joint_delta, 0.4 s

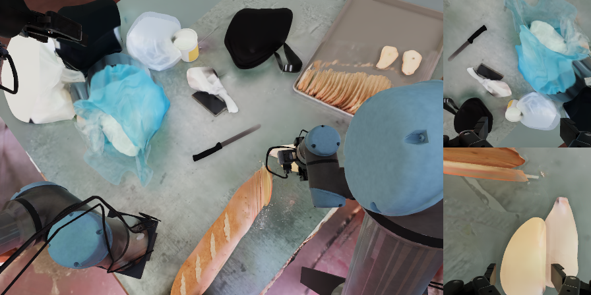R joints 105 -57 138 -180 -90 88, 379 -116 19, 14 4 -99, 94 30 15, 71. L joints 73 -126 113 -102 -82 -16, 369 424 539, 45 1 -89, -2 100 0, 88. Camera 60 -13 892, 35 19 -92, 22 -97 -11

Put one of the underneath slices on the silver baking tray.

R501504499498499500501
